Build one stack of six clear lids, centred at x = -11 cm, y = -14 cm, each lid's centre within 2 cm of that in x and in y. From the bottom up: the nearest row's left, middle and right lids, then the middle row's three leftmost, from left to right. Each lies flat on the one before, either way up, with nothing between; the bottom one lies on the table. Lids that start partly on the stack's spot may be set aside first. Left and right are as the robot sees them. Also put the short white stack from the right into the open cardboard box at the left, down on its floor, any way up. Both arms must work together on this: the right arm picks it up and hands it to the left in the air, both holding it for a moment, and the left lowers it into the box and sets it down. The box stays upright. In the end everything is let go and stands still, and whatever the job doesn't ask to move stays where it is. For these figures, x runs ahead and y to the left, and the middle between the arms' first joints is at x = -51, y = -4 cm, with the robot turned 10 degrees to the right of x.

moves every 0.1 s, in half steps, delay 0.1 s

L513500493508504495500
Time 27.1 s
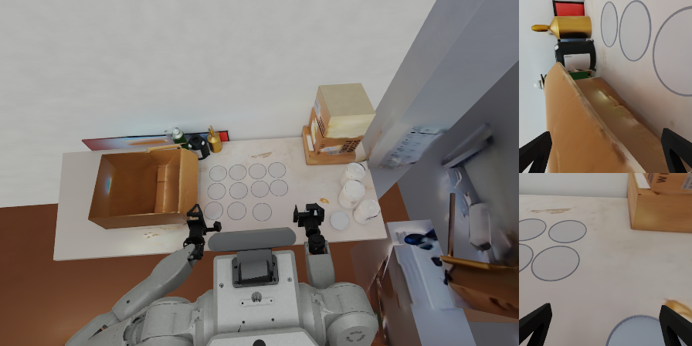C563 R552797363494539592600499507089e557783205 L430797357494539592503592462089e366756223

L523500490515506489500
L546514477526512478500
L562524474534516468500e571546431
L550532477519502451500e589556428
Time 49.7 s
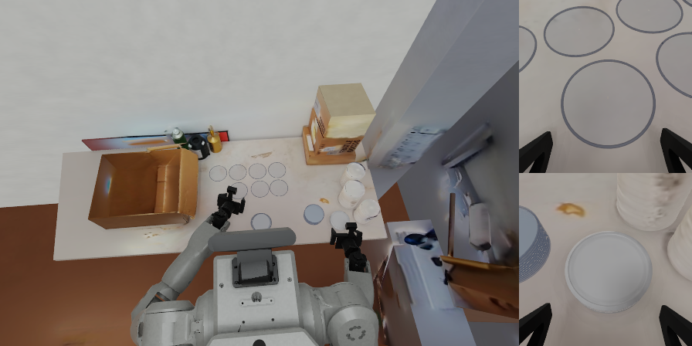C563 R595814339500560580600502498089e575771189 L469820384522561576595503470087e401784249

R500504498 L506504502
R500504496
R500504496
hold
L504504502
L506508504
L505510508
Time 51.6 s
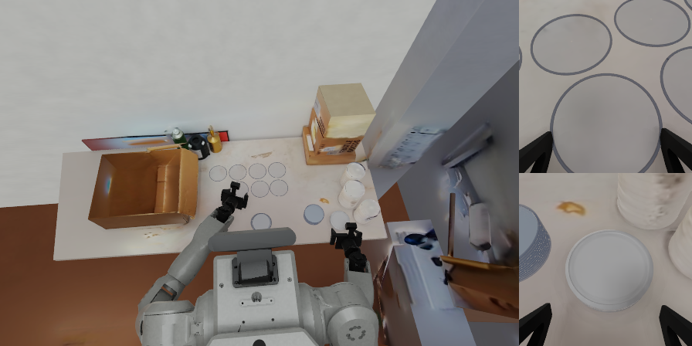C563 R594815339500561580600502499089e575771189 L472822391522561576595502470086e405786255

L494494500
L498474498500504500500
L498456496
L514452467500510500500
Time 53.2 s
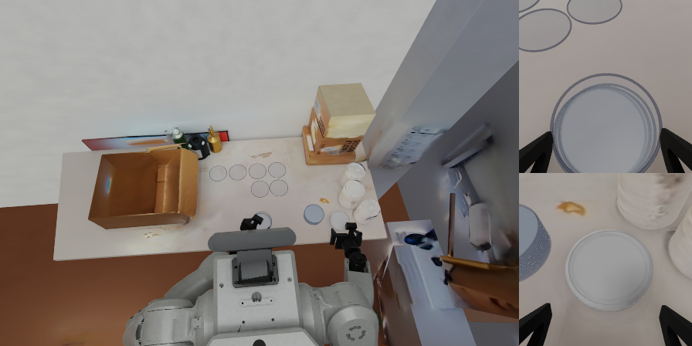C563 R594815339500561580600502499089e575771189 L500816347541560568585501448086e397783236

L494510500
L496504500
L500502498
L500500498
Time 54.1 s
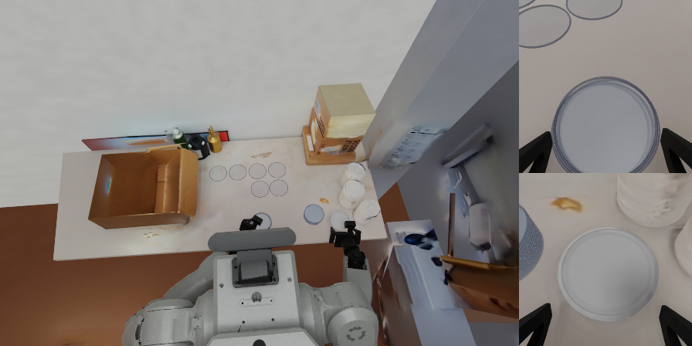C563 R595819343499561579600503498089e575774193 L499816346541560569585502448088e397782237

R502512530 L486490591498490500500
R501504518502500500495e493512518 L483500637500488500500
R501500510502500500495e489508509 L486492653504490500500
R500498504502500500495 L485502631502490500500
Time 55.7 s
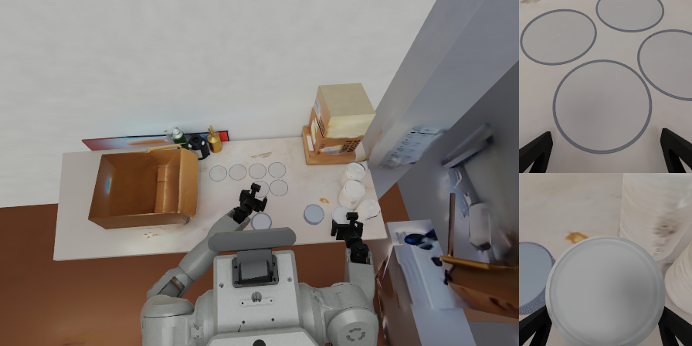C563 R593804346499561579600503499086e575776196 L497821387533562572591501457087e411787263

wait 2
R486484501501498508500 L498502504
R472470500501498516500 L498504506502500502500
R446442502500496530500 L499508510
R425422505501494540500 L503508512
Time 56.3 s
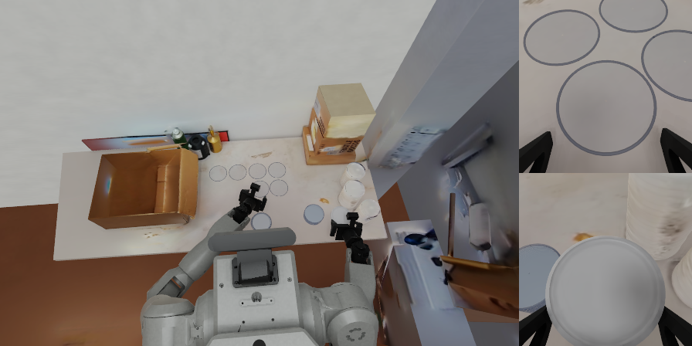C563 R590801345494562578599511499086e574776197 L496821388532561572591502458087e411787263

R405408514505492548500e470522528 L507508513
R397408517505492550500e498516526 L511506513
R415430516503492550500 L513504513
R431446515503490550500 L511504515
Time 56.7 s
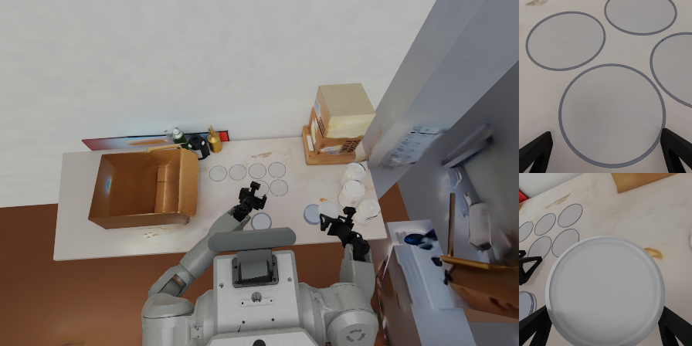C563 R572785347469555578589545504086e570780201 L496822391531561573591503459087e412787265

R443460516501490550500e537502519 L511504513
R445468516499490550500e531502518 L511504511
R443470518501490550500 L510504507500502500495e499496516
R440466522503492550500 L508502503498502500495e495496514
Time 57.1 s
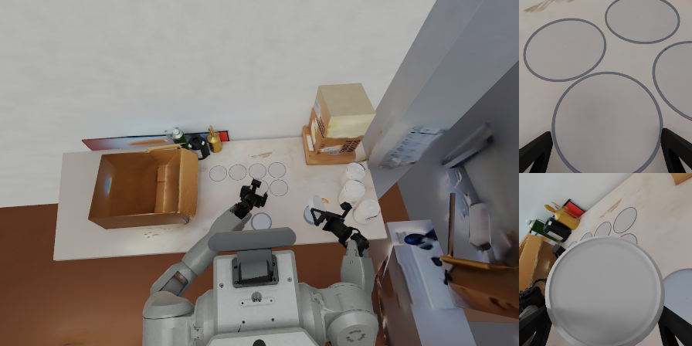C563 R559776350446539575567574510086e574781204 L497822393531561573591503459087e413786268

R434468522500494552500e482514523 L504502500498500500495
R435470520500492552500e493510520 L498502500500500500495
R441472520500492552500 L498498498500500500495
R442474522500492552500 L500494498498500500495
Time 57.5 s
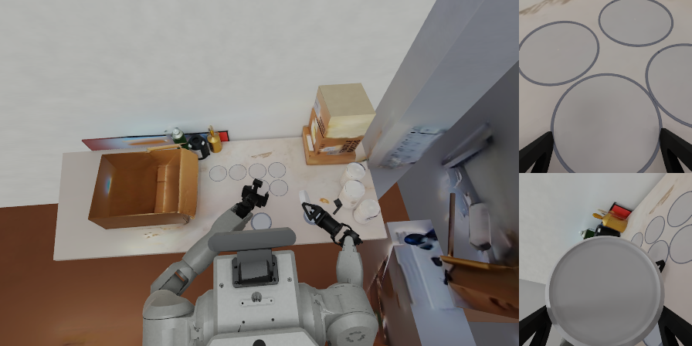C563 R546770353432516571535593512086e570784209 L499822393532561573591503458085e413786269

R440470522501494550500e501508520 L498472498498502500507
R441470518501494548500e525502514 L500448498
R459482513500494536500 L499446454500506500500
R471486512500496528500 L500454412502508500500e447492450
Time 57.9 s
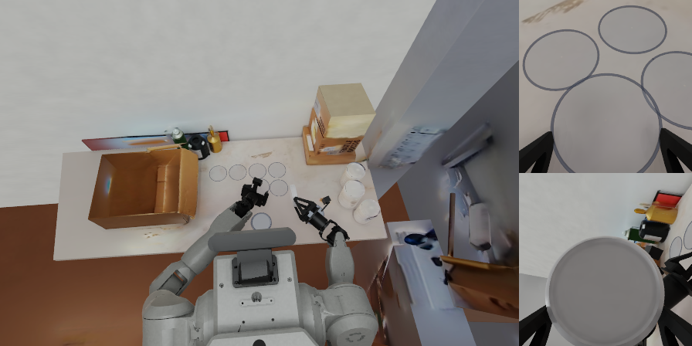C563 R534764356427491568500599513086e569785212 L499816392533561572590503457085e411786268

R477488512501498522500e535498512 L499484366498510500500
R479486509501498518500e559492510 L497516341494512502500
R494496504502498506500e580486507 L496522345496510502500
L498516360498508500500
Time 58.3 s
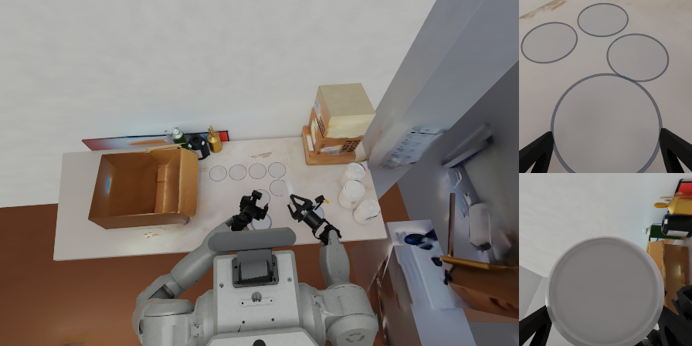C563 R529762358428480567485598513086e573785214 L499811370537560571588503452085e401784256

L497514390498506500500
Re552486504 L496518410498506500500
Re562484506 L498526448
L496534472500504500500
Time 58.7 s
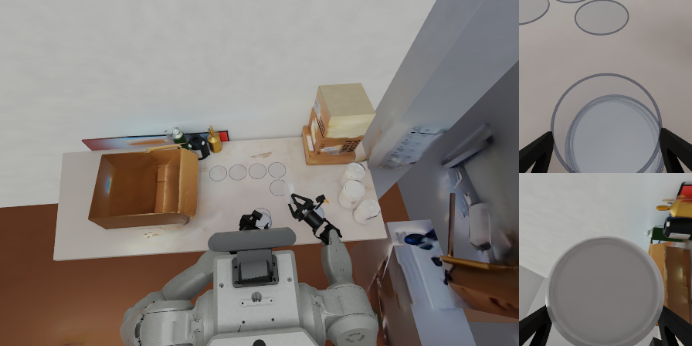C563 R529762358428479567485598514086e580784215 L499813349541560569585502448085e394781243

R506500500 L499524488
Re518494503 L498508498
Re520494503
hold
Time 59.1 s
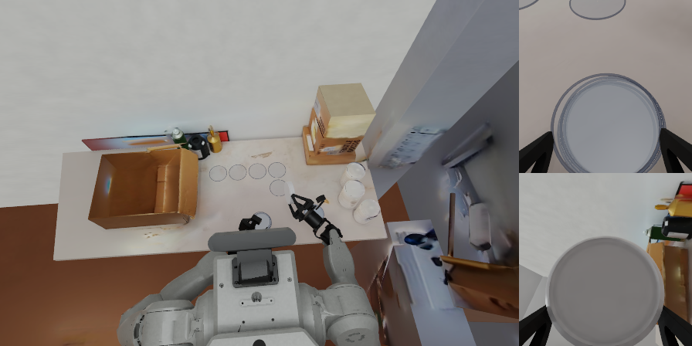C563 R530762358428480567486598514086e585782215 L498817347541560568585502447085e392780241

hold
hold
hold
hold
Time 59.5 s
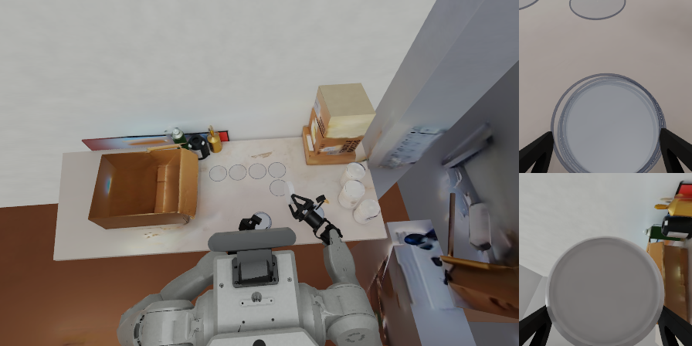C563 R530762358428480567486598514086e587782215 L498817347541560568585502447085e392780241

hold
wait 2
L500500498500500500514
L500500498500500500505
Re526492506 L497486492502504498500
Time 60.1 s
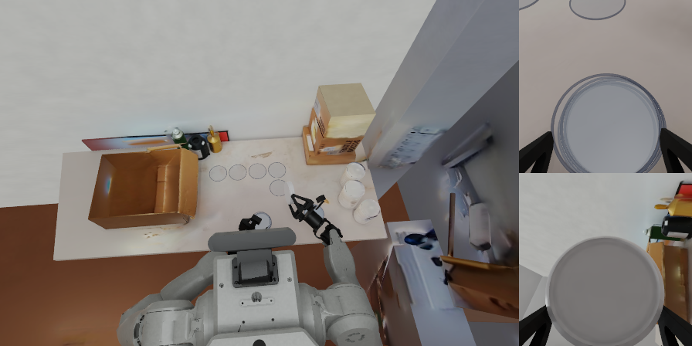C563 R530762358428480567486598514086e587782215 L498817347541560568585502447087e391779241

Re532490506 L491470485504508494500
L470444492509518489500
L450428503511524485500
L430422521513524485500
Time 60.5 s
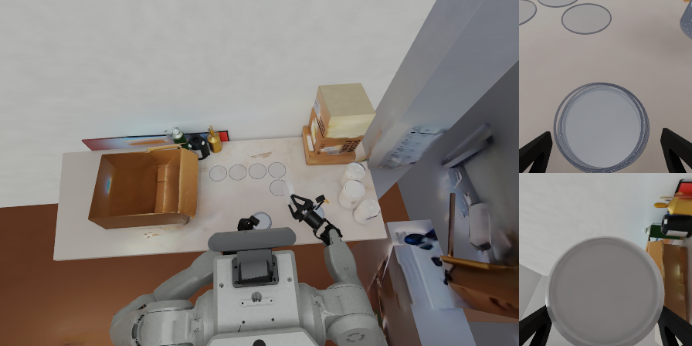C563 R530762358428481566486598514086e591780216 L497810345552555566579498439088e385775241

L440440524511516493500
Re522492505 L442438524513520491500
Re524492506 L467458510507516490500
R480500503500498504500 L456440521509520489500
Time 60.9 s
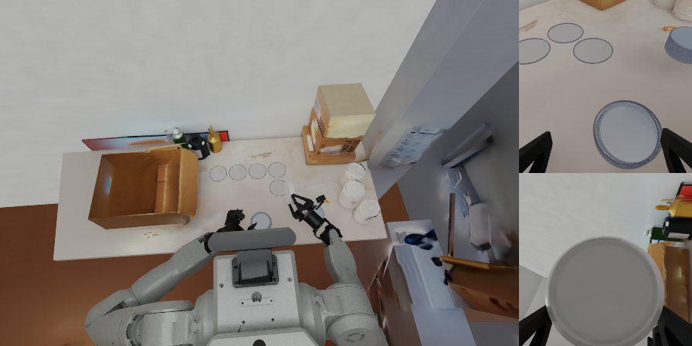C563 R530762358428480567486598514086e591781216 L487797349565545561570496428088e370763244

R460496505499498512500 L446420534513526485500
R429494509499496522500 L451404547519530481500e458450525
R419486517500496526500 L456416555519526483500e476470528
R412486520502498528500 L483440541513526483500
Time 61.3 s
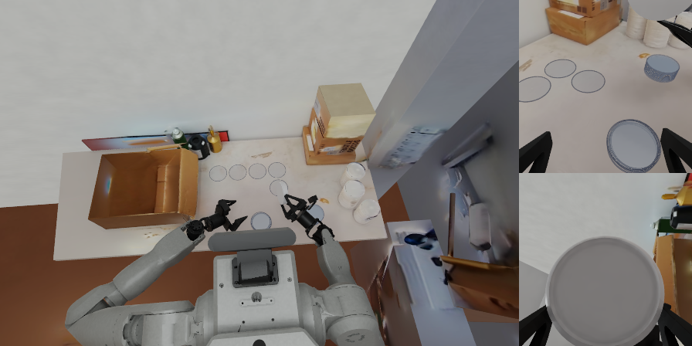C563 R520762358428475565477597512086e587783218 L478781355581531551554496416088e361753248

R412486520502498528500 L500452528511528483500
R413488518500498528500 L502454534511522485500
R415488518500498526500 L504456536511518485500
R429490517501498522500 L506462528509514487500
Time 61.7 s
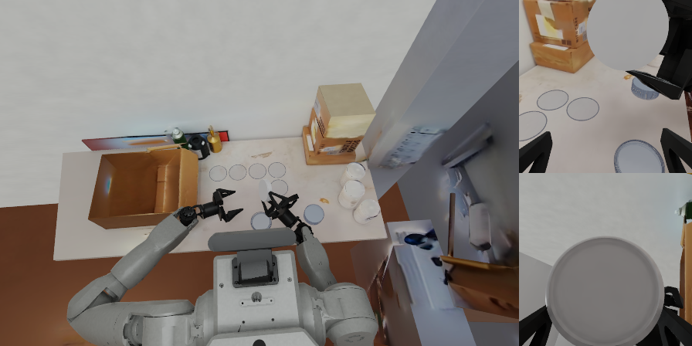C563 R503760361433461563459590511086e572788223 L478772360591518536537497407088e362753255

R439492516501498520500e431514519 L506470524509512491500
R457492511501500514500e445508512 L507478519507510492500
R465494508501500512500 L507484517504506494500
R480496503500500506500 L505490508
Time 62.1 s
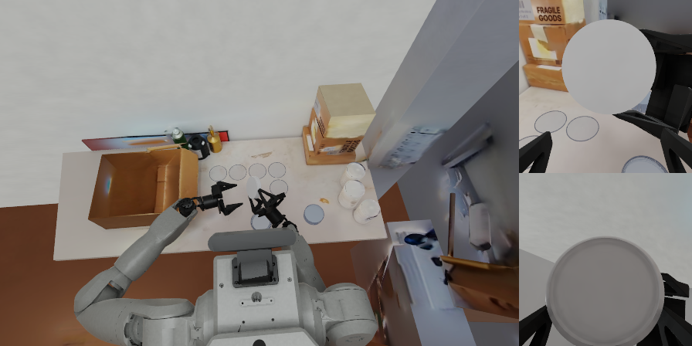C563 R492760364437453562448585511086e560791226 L479766364595511529529500404088e364755259

R494498502 L504496502
hold
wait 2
L516502501
L532506504
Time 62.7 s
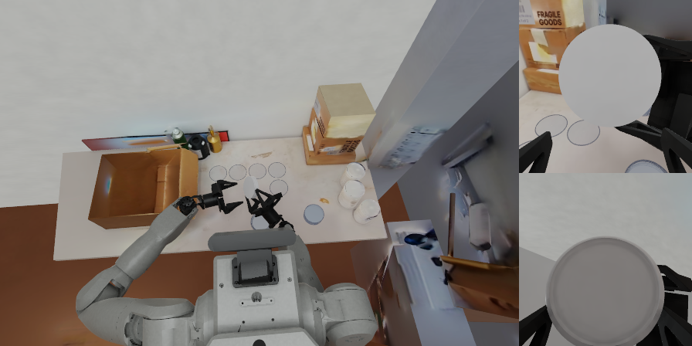C563 R490759363438452562446584511086e558791227 L479765365595510529529500404088e365756261

L542502507
L543498509
L531486510
L521478509
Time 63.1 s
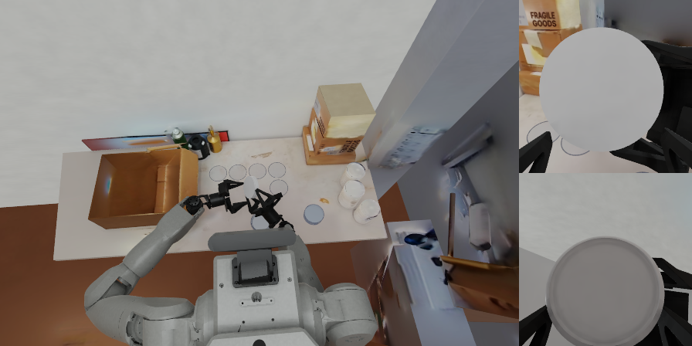C563 R490759364438452562446584511086e558791227 L486766366596509528528500404088e369760263

L512480505
L508484503
L504492502500500500495
L502496500500500500495
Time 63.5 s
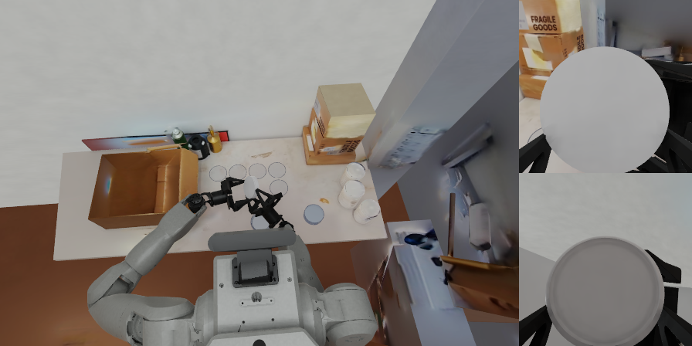C563 R490759364438452562446584511086e559791227 L488763367595509528528500404088e370760265

L502498500500500500495
L502498500500500500495
L502498500500500500495
L502498500500500500495
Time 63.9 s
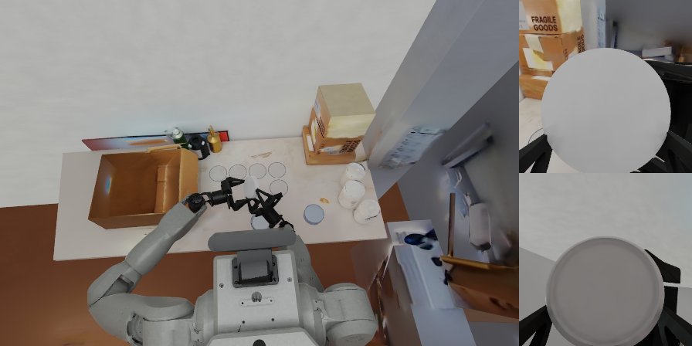C563 R490759364438452562446584511086e559791227 L489763367595509529529500404086e370760265

L502498500500500500507
hold
hold
hold
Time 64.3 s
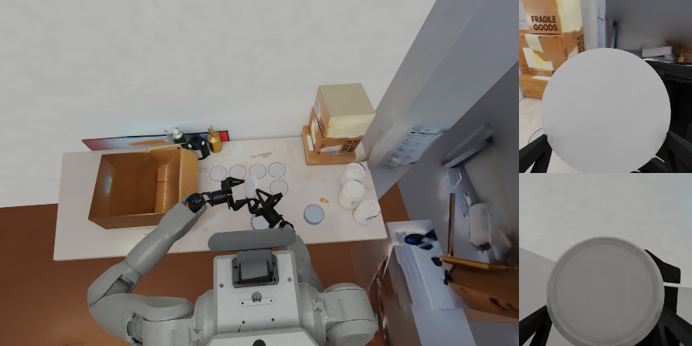C563 R490759364438452562446583511086e559791227 L489763367595510528529500404086e370760266

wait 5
R500500500500500500514
R500500500500500500505
R509506493
R517512485
R536522472
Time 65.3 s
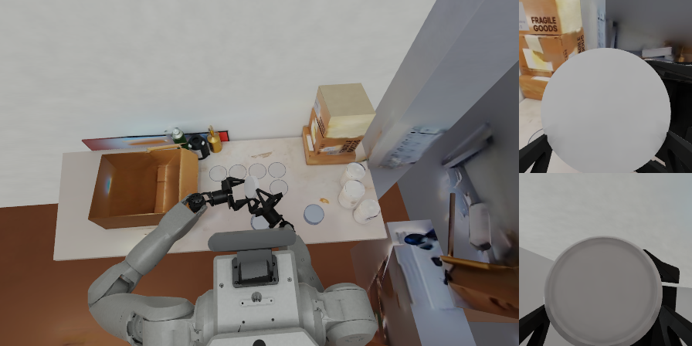C563 R491759363438452562446584511090e560791226 L489762367595510529529500404086e370760266

R553530463
R575530459 L478502502498498504500
R585528458 L458502505495496508500
R585520466 L417506510491492515500
